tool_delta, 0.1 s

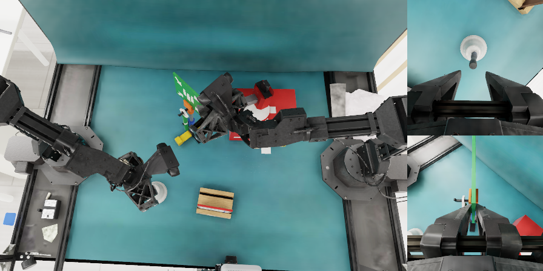R -5 701 336, -56 58 59, 73 -1 69, 5. L -164 831 152, 9 99 4, 46 0 -89, 35. Camera 988, 0 94 34, 100 0 0

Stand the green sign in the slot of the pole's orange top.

R501500497500500500527 L500500500500500500499
